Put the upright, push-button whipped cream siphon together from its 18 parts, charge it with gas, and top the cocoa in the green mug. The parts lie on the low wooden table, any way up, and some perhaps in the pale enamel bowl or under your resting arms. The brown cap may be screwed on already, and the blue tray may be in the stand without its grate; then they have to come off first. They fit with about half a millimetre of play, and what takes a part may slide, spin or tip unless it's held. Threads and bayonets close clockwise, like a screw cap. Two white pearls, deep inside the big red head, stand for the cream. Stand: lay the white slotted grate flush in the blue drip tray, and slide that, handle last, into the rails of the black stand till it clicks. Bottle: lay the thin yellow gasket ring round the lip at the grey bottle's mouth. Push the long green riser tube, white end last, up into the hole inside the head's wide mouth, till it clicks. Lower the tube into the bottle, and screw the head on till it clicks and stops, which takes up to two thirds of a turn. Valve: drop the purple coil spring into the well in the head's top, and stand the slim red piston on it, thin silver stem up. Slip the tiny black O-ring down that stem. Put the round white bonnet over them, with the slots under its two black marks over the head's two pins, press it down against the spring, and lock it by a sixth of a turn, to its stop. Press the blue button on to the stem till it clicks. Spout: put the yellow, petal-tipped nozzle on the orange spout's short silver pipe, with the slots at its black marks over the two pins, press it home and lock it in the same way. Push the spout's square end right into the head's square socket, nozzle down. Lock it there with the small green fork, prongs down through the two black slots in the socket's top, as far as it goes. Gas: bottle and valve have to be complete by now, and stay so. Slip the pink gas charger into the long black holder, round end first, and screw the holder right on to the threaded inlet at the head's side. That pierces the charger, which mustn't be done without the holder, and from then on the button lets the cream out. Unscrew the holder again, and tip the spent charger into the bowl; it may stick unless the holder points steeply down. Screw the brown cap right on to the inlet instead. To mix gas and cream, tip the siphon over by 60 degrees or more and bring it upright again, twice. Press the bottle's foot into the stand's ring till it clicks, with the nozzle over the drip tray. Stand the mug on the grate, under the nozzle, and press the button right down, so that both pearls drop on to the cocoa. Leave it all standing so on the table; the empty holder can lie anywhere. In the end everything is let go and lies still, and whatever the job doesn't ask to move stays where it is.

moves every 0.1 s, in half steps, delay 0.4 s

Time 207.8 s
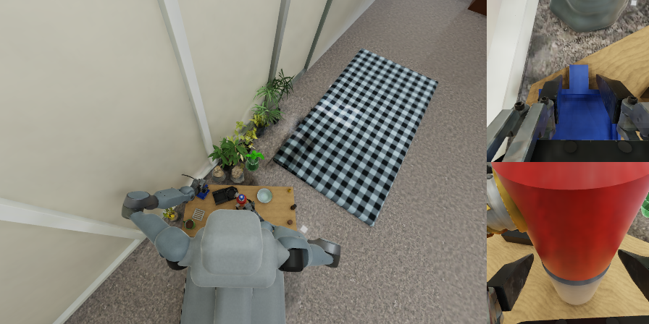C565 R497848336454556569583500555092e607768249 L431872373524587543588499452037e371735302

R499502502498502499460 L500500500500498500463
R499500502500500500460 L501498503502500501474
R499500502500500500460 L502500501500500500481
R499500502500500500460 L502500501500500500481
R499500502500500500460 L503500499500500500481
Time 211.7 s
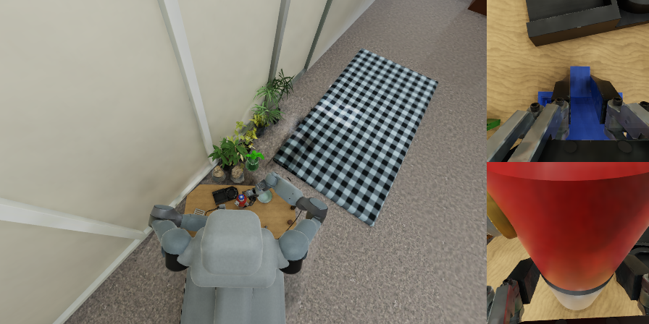C565 R496849331429559460452501588070e596760297 L466870327493587549599500515020e390768295

R493490502 L501498504
R493490502 L501498504
R493490502 L501498504
R495492503 L501498504
R496494501 L501498504
R496496501
R497496501
hold
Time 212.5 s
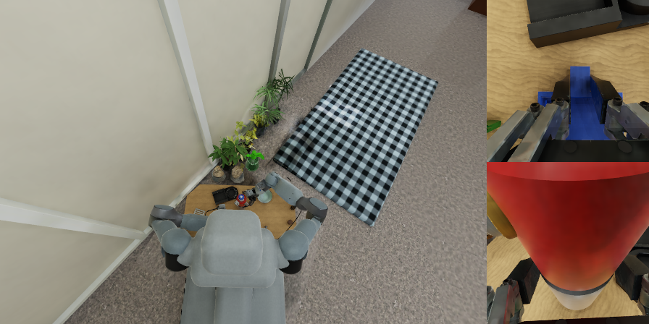C565 R495848331429558460452501588070e596760297 L466870327493587549599500515020e390768295

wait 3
R500506500 L500506500
R500512500 L498510499
R502518501 L498512499502498501490
R503520499 L499512496
R503516497 L500510494
R501510496 L497512495
R501506496 L497514495
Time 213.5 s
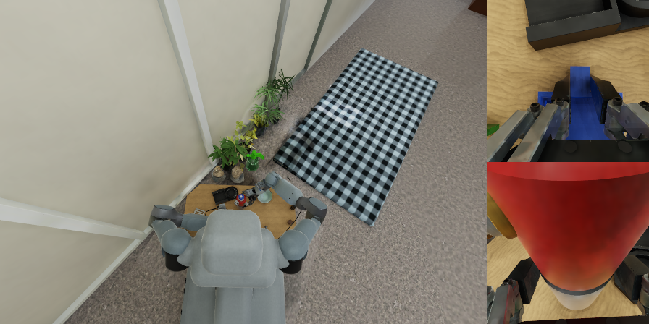C565 R495848331428557461452500588070e595760297 L466871328492586551599500515020e391768295

R501506496 L498510493
R501506496 L498506493
R503506497 L500504494
R503506497 L500504494
R501506496 L500504494
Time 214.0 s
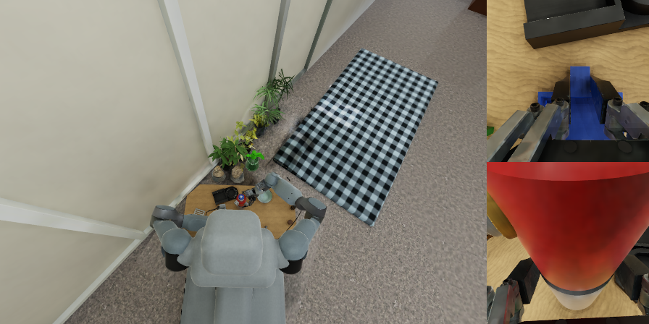C565 R495850331428557461452500588070e594761297 L466873328492586551599500516020e392769294

R501506496 L499504496
R501504496 L499504496
R501504496 L499502497
R501506496 L499502497
R501506496 L499502497
R503504497 L499502497
R503504497 L499502497
R501506496
R501506496
R501504496
R503504497
R503506497501500498532 L499502497500500500515
R501506496501500498532 L499502497500500500515
R503506497501500498528 L499502497500500500513
R509510499499500496511 L500500500500500500505
R509510499
R509510497
R508512494
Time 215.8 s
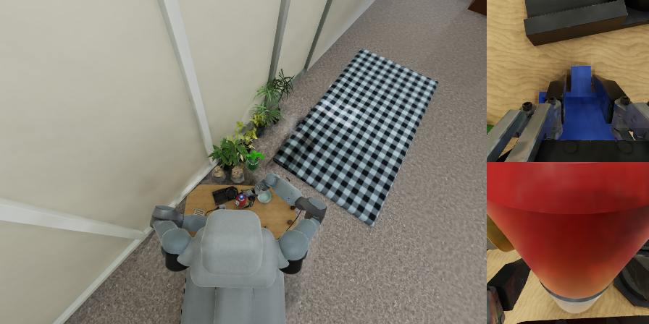C565 R494849331428557461452499588100e594761297 L466873328492586551599500516032e392769294

R508512494
R510512495
R510512495
R510512495
R510512495
R510512495
R508510496
R506508496
R504504495
R501502496
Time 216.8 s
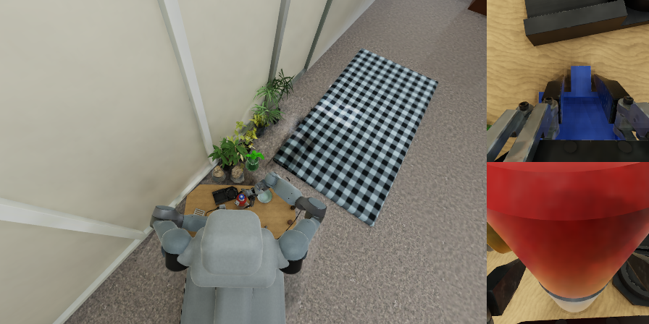C565 R494849332428558461452499588101e594761297 L466873328492586551599500516032e392769294

hold
hold
hold
R522482511 L503474484
R543464523 L506448468
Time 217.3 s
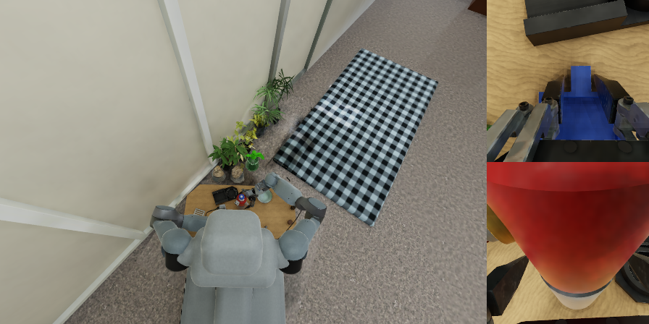C565 R495850331429558461452500588101e595760297 L466873328492586551599500516032e390768294

R552456534 L477432467494510498540
R546456534503504503500 L445428476487518500540
R535472516503512503500 L399440488484524503540
R530486499501518503500 L396452491481530500530e382378449
R522488484499520504500 L373476490482530503519e390374430
R519486481499522504500 L378490494484530499509
R520482483501522504500 L387510497485528499500
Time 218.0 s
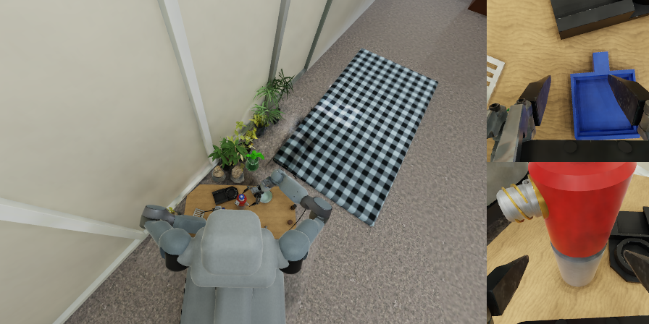C565 R506843336427558464455500589101e602756294 L456861320497590543600502503073e377756290

R519480481500520506500 L394524501489524503500
R519484481500520506500 L420528501493518502500
R520490483498522506500 L436524504495514503500
R521500482498522506500 L467512506497508501500
R520510483498522506500 L484502511
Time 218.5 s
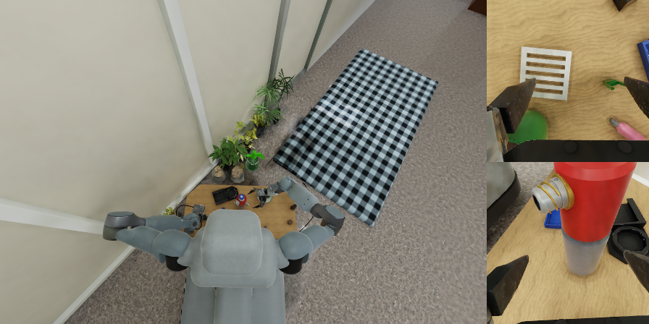C565 R512840332420556478473499596101e612751282 L428862315507596527597499475092e358731278

R518530483498522506500 L497496510
R520546485500522506500 L498496508
R517554487498520506500 L498496508
R518556489497516503500 L499496508
R508532494497508501500 L499496508
